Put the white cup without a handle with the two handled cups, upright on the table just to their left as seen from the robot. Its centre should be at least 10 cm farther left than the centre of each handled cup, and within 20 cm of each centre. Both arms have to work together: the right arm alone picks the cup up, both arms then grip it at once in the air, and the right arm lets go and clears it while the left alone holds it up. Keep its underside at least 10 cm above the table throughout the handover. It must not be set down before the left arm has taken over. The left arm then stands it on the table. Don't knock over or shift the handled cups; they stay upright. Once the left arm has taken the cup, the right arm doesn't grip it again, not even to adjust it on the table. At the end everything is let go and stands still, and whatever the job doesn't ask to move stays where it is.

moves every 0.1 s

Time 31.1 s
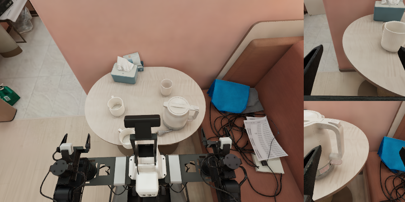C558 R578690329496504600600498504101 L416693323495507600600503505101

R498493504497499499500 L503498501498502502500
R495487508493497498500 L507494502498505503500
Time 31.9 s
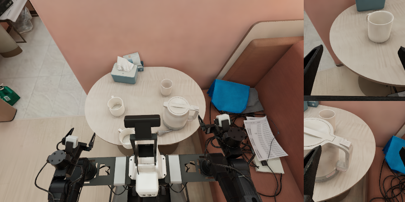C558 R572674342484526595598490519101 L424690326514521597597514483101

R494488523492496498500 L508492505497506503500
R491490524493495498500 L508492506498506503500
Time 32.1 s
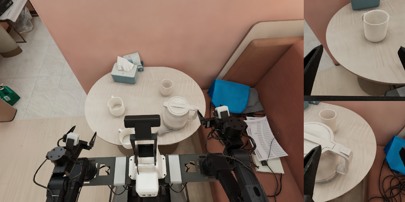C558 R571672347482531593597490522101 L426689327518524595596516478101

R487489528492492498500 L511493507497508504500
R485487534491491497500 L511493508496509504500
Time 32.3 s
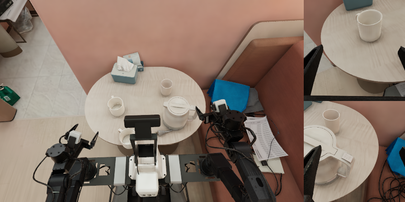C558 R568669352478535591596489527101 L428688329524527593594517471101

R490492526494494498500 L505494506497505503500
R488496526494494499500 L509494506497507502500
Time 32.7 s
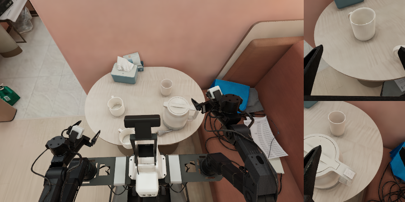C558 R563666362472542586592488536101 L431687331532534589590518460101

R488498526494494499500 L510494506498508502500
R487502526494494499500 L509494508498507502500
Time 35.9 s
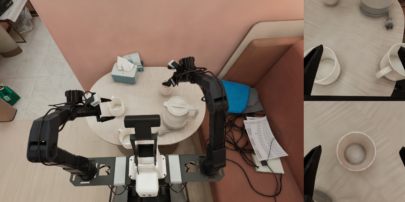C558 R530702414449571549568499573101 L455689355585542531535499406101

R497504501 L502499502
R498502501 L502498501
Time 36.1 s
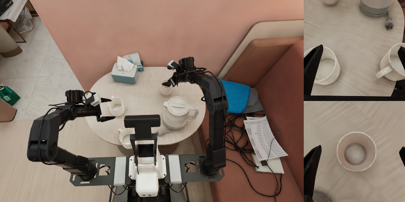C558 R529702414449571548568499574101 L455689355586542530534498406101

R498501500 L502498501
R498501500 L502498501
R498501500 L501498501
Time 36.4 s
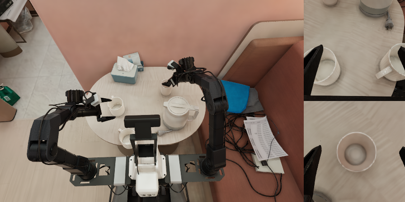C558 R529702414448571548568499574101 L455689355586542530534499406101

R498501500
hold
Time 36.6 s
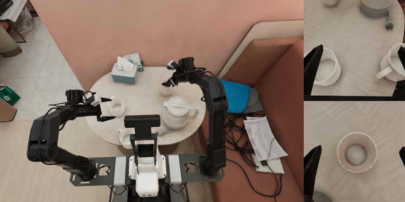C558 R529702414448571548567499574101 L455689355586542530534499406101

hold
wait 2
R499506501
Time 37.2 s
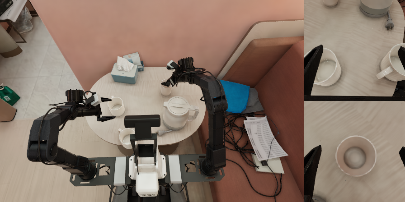C558 R528704416447569549567498574101 L455689355586542530534499406101

R496538501
R497531499497500499500
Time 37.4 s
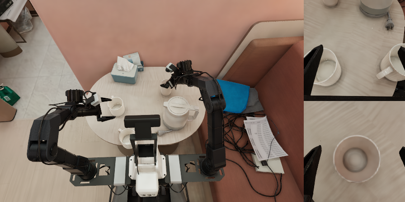C558 R527711416447570548567499575101 L455689355586542530534500406101

R498528498497500499500
R498527501
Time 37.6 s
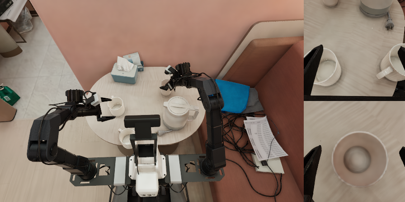C558 R526715417447570548566499575101 L455689355586542530534500406101

R498523501
R499521499
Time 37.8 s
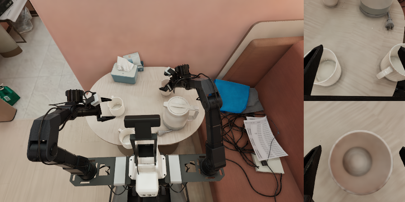C558 R526718417447570548566499575101 L455689355586542530534500406101

R500511499498500500460
R501504499499500500460
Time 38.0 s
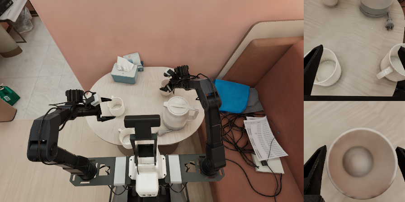C558 R525720417447570547566499575088 L455689355586542530534500406101

R501502499500501500474
R502501499500501500486
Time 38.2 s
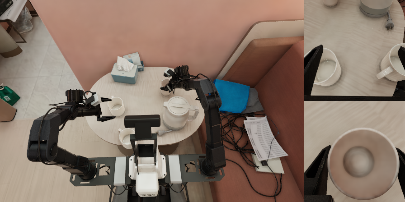C558 R525720417447570547566499575075 L455689355586542530534500406101

R501501499499501500486
R501501499499501500486
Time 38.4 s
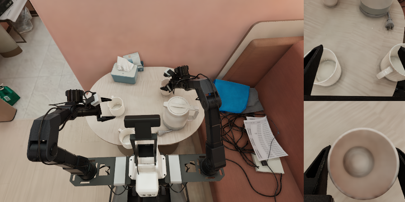C558 R525720417447570548566499575075 L455689355586542530534500406101

R499491498500499500490
R498482497500498500490
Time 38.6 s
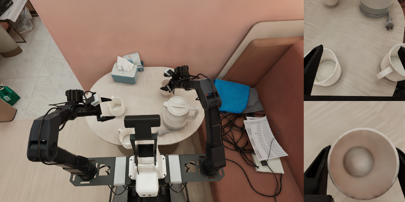C558 R525720416447571546566500575075 L455689355586542530534500406101

R490468489499494500490
R481452485502491500490
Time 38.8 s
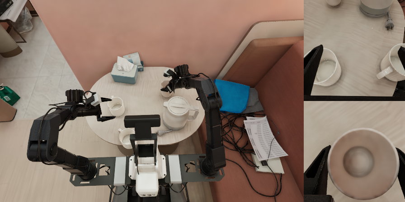C558 R524717412447574541563502578075 L455689355586542530534500406101

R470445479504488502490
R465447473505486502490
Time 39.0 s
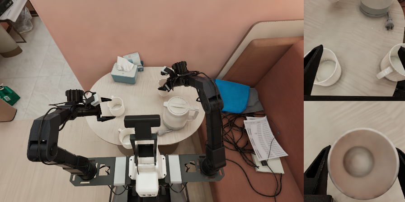C558 R519708407443573537556502583075 L455689355586542530534500406101

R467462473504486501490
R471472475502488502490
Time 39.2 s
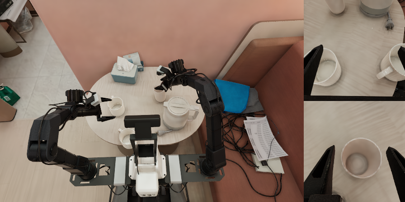C558 R512700402439571534548500588063 L455689355586542530534500406101

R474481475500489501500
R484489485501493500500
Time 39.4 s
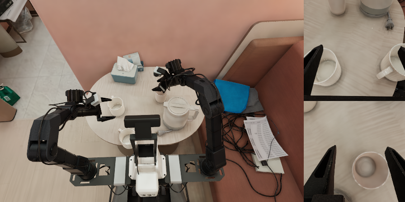C558 R508698398436571529542500591062 L455689355586542530534500406101

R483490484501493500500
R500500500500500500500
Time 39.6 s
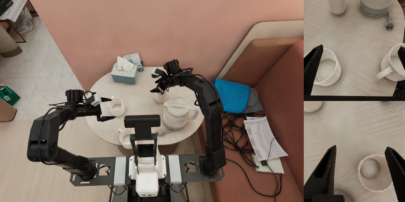C558 R506698395436572527539500592062 L455689355586542530534500406101

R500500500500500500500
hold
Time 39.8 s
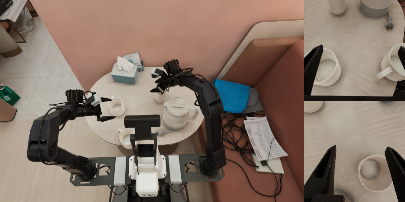C558 R506697396436571528539500592062 L455689355586542530534500406101

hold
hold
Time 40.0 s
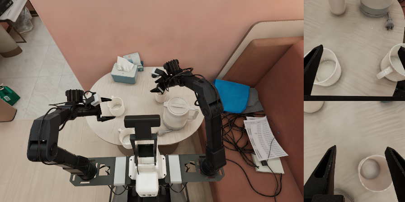C558 R506697396436571528539500592062 L455689355586542530534500406101

R505503504499502499540
R510507507498504497540
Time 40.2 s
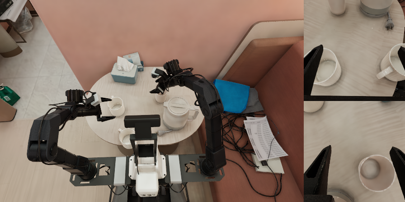C558 R506698396436572527540500592084 L455689355586542530534500406101

R516516512497506495526
R522524517496509493507
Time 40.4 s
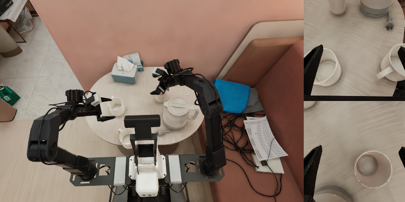C558 R509700398440575529544500590100 L455689355586542530534500406101

R517521513496507495500
R512523507496507495500
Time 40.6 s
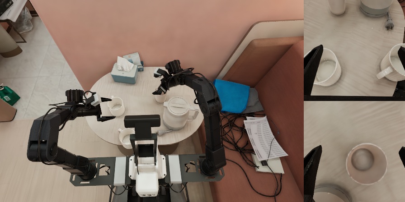C558 R512705401445578530548500588100 L455689355586542530534500406101

R510525506497508495500
R509526504496506495500
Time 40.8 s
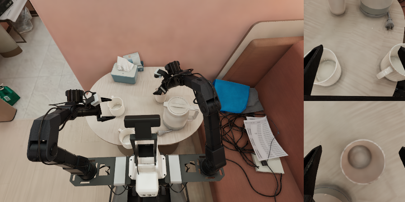C558 R514709402449580532553500585100 L455689355586542530534500406101

R506520501496503497500
R504516500497503497500
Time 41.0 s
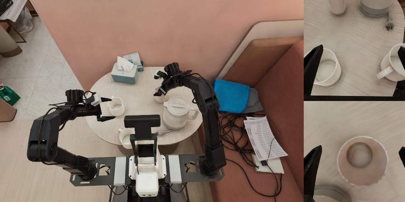C558 R515712402451582531553501584100 L455689355586542530534500406101

R504515500498504497500
R502514499498504498500
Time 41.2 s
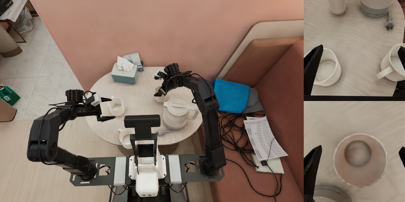C558 R516714402454583532557500582100 L455689355586542530534500406101

R502514498498503498500
R502512499499502498500
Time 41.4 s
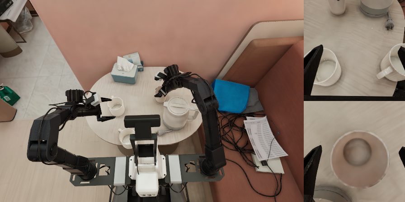C558 R517717402456584532559500581100 L455689355586542530534500406101

R500509499499502498500
R500509498
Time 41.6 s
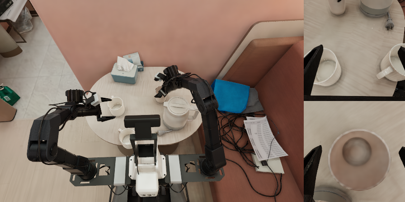C558 R517718402457584533560499580100 L455689355586542530534500406101

R500509498498501499500
R501510498498502498500
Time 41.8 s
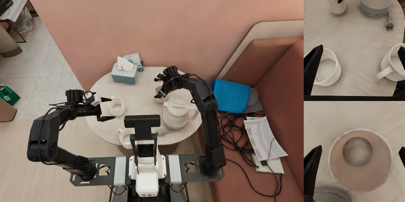C558 R517719402458585532560500580100 L455689355586542530534500406101

R501507499
R500504498499500499460
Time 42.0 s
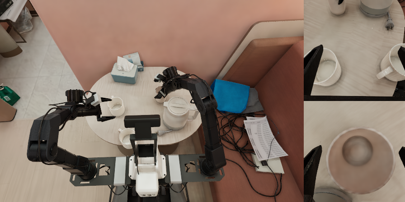C558 R517720402459585532561499579094 L455689355586542530534500406101

R500502499499500500460
R500502500500500500474
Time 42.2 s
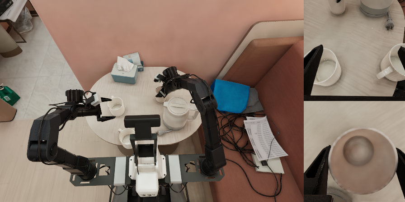C558 R517720402459585532561499579075 L455689355586542530534500406101

R500502500500500500486
R500502499499500500486
R500502499499500500486
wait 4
R499492500
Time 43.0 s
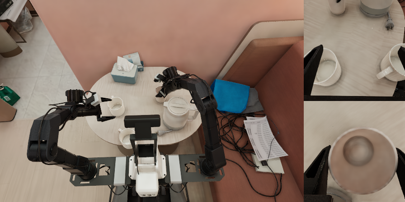C558 R517720402459585532561500579075 L455689355586542530534500406101

R497483499500498500490
R490466493501494501490
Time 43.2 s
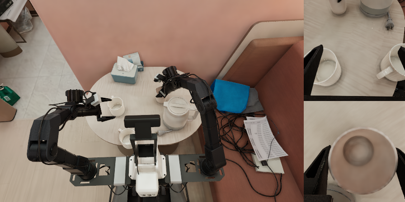C558 R517720400460587528560501580075 L455689355586542530534500406101

R483451490503491502490
R473441484506487504490
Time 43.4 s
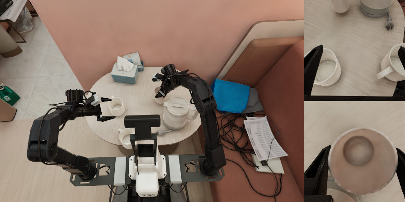C558 R515715398460588525556503583075 L455689355586542530534500406101

R469441479507486504490
R470455475505487504490
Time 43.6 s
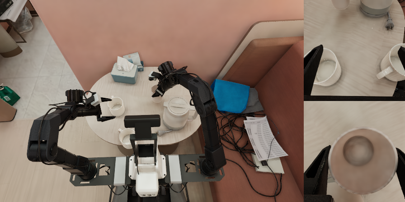C558 R509704392455586522546501589075 L455689355586542530534500406101

R472466476504488504490
R475472477504488503490
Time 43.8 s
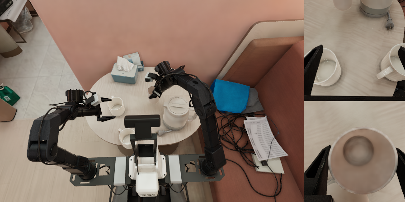C558 R504701387452586519539501592075 L455689355586542530534500406101

R474474476504488503490
R473474475504488503490
